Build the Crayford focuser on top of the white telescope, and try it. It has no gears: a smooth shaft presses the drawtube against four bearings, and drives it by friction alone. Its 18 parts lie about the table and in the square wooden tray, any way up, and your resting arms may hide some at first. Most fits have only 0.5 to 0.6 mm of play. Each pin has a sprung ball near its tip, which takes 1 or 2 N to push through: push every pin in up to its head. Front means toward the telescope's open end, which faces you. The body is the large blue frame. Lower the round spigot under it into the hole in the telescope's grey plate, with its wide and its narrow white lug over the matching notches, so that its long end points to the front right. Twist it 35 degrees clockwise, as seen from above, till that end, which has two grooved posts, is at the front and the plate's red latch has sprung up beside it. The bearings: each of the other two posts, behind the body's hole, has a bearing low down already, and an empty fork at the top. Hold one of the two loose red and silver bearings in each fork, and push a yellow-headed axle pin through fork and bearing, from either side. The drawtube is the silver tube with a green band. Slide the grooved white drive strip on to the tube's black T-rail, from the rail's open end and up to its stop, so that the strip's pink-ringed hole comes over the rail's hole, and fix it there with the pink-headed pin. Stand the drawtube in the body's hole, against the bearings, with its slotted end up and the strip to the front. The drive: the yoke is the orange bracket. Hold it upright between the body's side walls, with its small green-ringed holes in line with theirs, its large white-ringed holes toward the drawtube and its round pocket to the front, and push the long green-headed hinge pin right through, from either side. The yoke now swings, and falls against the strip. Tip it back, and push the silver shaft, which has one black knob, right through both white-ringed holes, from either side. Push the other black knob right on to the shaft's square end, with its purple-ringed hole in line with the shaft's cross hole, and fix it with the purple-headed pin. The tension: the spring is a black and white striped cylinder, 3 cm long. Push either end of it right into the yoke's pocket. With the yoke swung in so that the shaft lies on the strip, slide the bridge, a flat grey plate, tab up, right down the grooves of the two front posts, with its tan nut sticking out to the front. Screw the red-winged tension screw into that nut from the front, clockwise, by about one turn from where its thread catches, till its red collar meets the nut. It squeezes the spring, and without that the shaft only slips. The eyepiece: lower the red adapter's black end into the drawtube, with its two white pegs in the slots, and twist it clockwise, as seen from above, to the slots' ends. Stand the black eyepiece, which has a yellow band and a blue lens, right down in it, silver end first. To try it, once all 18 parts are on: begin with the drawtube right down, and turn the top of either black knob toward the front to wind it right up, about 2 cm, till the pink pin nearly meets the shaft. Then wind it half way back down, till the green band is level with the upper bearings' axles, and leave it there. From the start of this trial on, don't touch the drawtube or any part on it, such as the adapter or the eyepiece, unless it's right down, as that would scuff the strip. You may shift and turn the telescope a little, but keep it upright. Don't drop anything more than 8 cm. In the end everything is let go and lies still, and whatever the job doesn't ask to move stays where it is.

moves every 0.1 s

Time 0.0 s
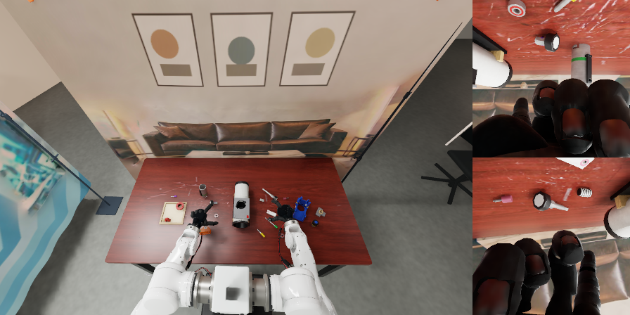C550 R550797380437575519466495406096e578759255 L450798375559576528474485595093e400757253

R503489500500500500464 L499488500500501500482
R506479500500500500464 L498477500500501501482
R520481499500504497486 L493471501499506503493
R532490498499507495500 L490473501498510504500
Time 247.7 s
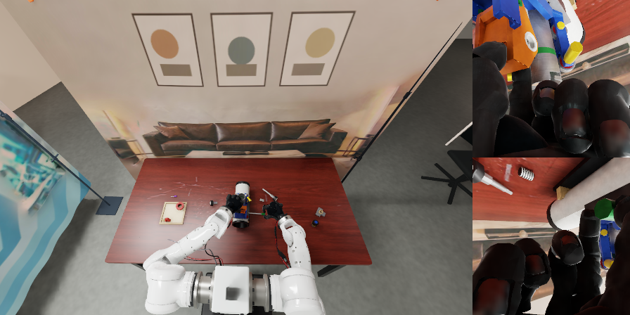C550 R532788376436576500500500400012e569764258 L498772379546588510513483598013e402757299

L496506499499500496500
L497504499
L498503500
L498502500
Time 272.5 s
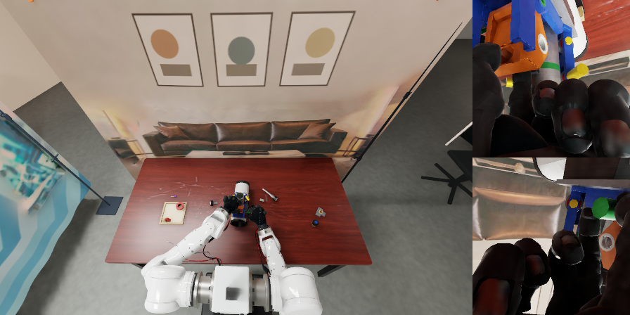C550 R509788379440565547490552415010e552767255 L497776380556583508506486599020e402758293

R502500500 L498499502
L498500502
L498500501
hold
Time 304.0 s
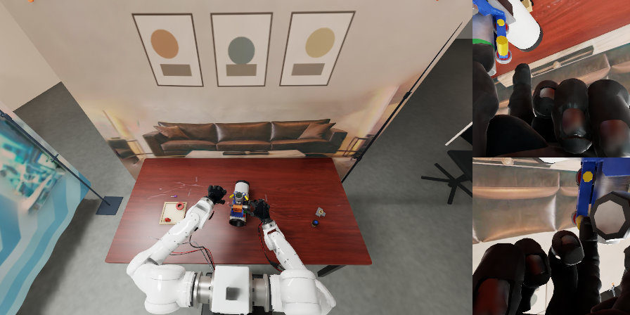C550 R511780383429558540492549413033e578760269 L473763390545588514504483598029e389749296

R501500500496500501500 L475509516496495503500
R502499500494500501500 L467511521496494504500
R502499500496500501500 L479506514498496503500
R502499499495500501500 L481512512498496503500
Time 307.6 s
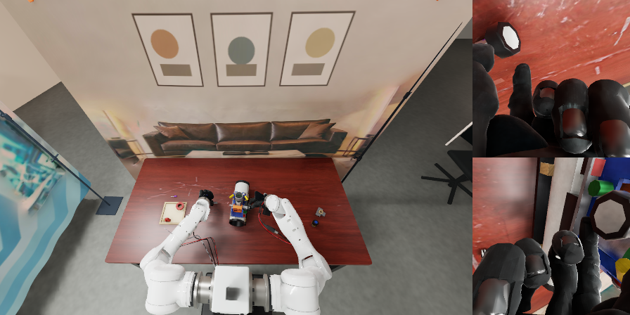C550 R511780382418540459494422437033e579753297 L447810407522597505476500597029e400754301

R501499505481501502500
R501499505481501502500
R501499504481501502500
R501499504481502502500
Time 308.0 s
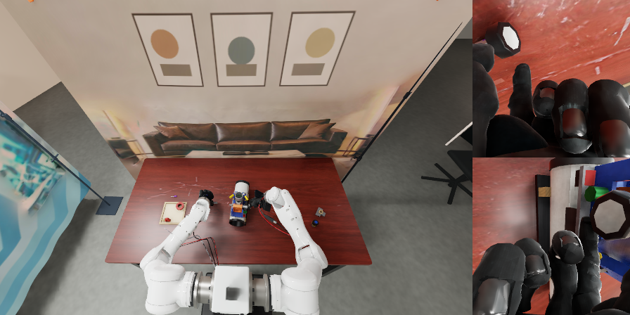C550 R511781383417525450497408460033e576749306 L447810407522597505476500597029e400754301

R501499504480502502500
R501499504481501502500
R501499504481501502500
R501499503483501502500
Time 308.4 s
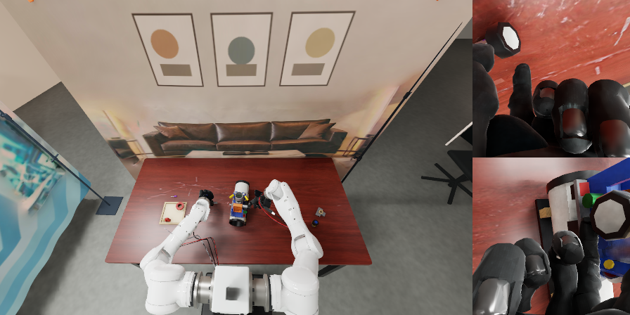C550 R511781383416508446500401485033e573744315 L447810407522597505476500597029e400754301

R501499503486502502500
R501499503492502501500e501489510
R501499502497501500500e504492505
R502499502
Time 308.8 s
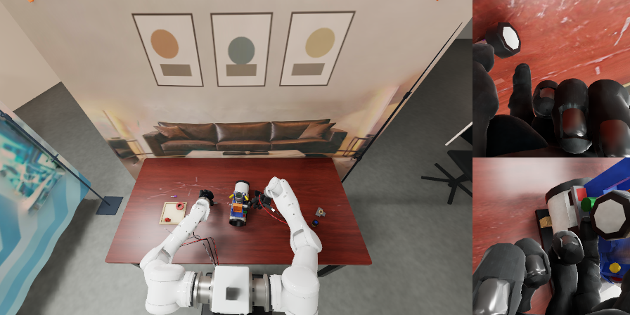C550 R511781383416502445501400495033e572741319 L447810407522597505476500597029e400754301

R501499502
R501499501
R501499501
R501499501
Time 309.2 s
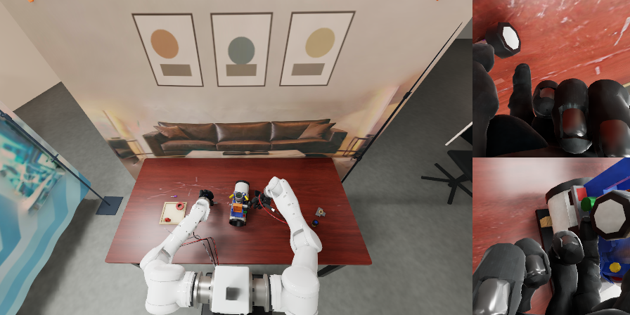C550 R511781383416502446501400495033e572741319 L447810407522597505476500597029e400754301

hold
hold
hold
L499499500501500496518
L498499500502500492518
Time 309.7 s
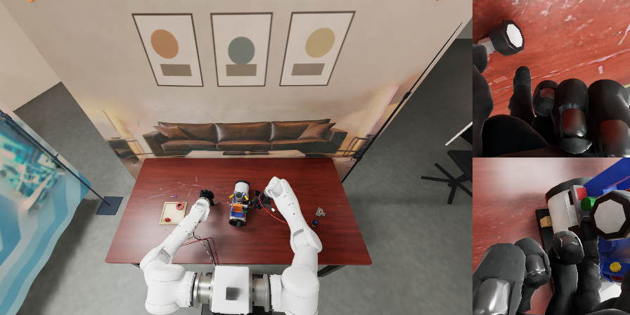C550 R511781384416502446501400495033e572741319 L448810407527596506477500597041e399754300

L492498499503500488510
L490498499503501486500
L487498499504501484500
L487498499504500483500
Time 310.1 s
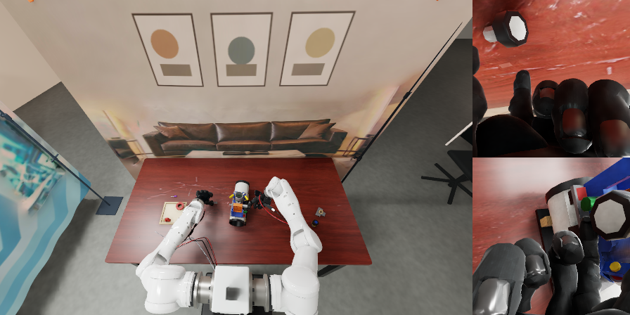C550 R511781384416502446501400495033e572741319 L447808408548587510480500598046e397755295

L486502499504500482500
L487505499504500482500
L489509499503500482500
L494511500503500482500
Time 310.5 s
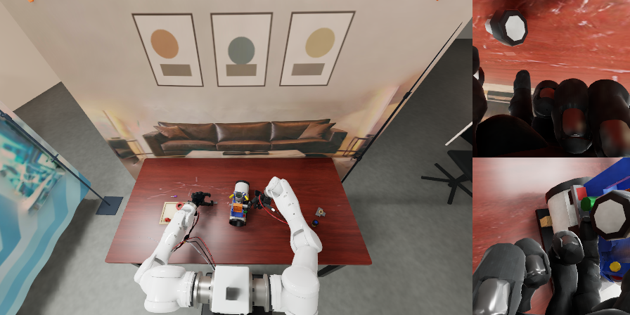C550 R511781384416502446501400495033e572741319 L444809408570571513482500598046e397756291

L497508500502500490500
L498507500501499493500
L500504501502500490500
L498505501501500493500
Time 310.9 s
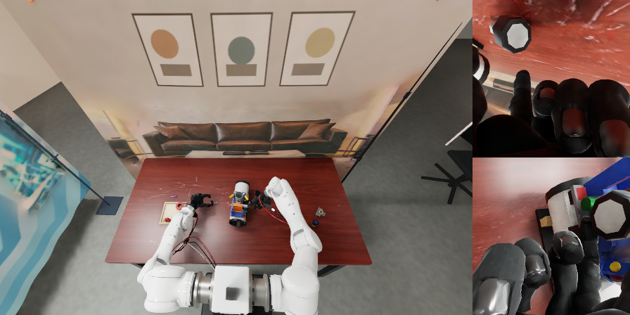C550 R511781384416502446501400495033e572741319 L444812407578561514482501598046e399758291

L497502501
L499497502
L499497502
L499498502
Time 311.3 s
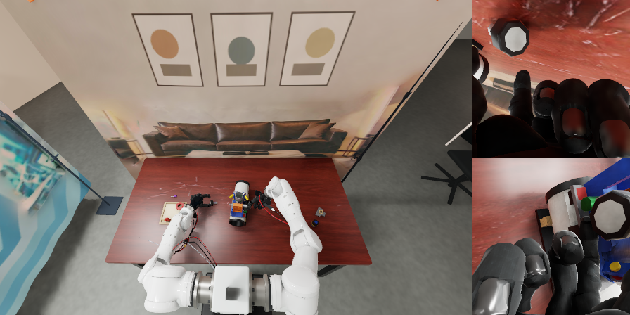C550 R511781384416502446501400495033e572741319 L444812407579560514482501598046e399758291

L499498502
hold
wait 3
L502507501
L504513502
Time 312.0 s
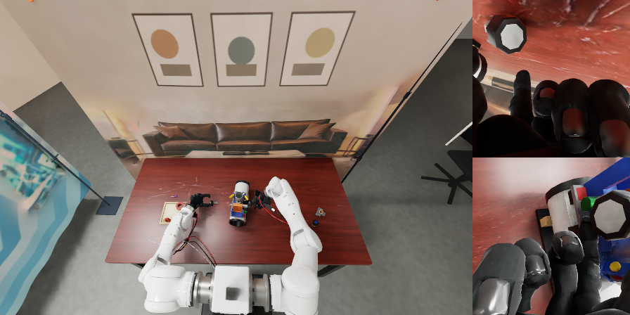C550 R511781384416502446501400495033e572741319 L444813408579560515482500598046e400758292

L506515501
L505510500
L504507500
L504508500
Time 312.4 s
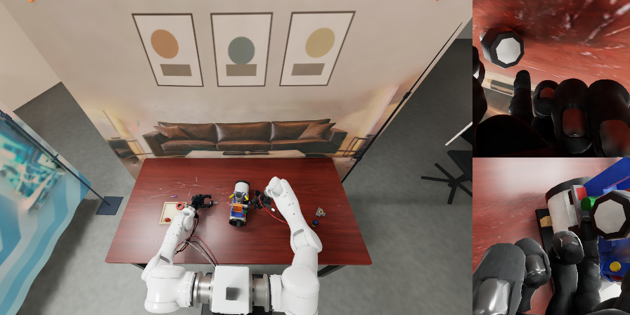C550 R511781384416502446501400495033e572741319 L445817409579560515482500598046e403759294

L505508499
L504508499
L504508500
L504508500
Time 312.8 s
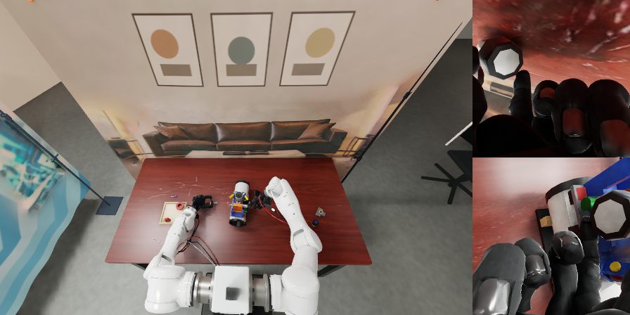C550 R511781384416502446501400495033e572741319 L446819409579560515482500598046e404759295

L503505499
L502503499
L501502499
L501501499
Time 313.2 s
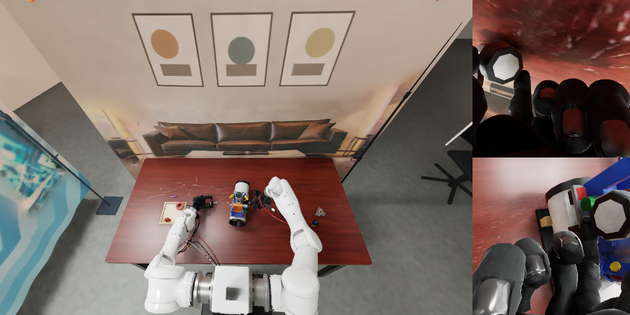C550 R511781384416502446501400495033e572741319 L447820409579560514482501598046e405759295

hold
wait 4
L500500500500501500478
L500500500500501500478
L499500500500500500490
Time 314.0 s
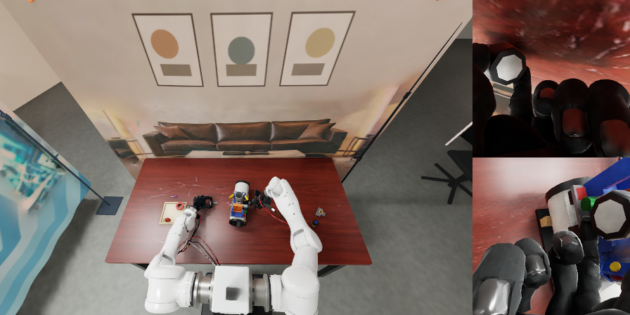C550 R511781384416502446501400495033e572741319 L447820409579560514483500599034e405759295

L499501500500500500495
hold
hold
L500501499500500500506
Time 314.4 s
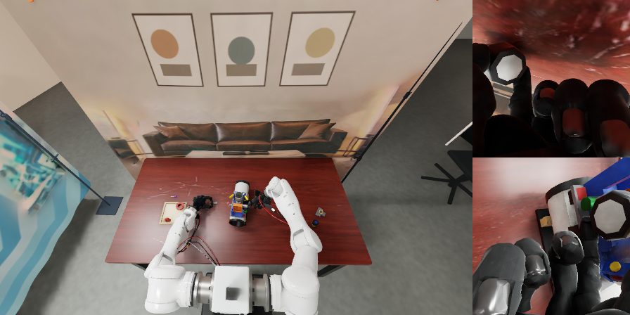C550 R511781384416502446501400495033e572741319 L447820409579559514483500598034e404759295

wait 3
L500490499
L501480499
L502475499495500499500
L503478497490500497500
